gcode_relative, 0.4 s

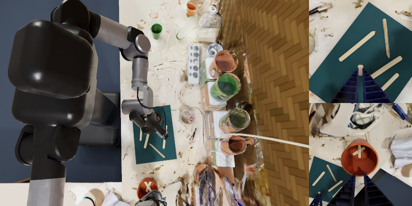R 286 -435 168, 0 0 -100, -79 -62 0, 20. L 319 -134 57, 33 -32 -89, -69 -72 0, 10. Camera 309 -190 1102, -1 19 -98, 100 4 0

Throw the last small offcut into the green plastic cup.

T1 G91 G1 X0.0 Y0.0 Z0.0 A0.0 B0.0 C0.0 S19.8
T2 G91 G1 X-3.0 Y43.8 Z14.3 A1.7 B2.0 C0.1 S0.0
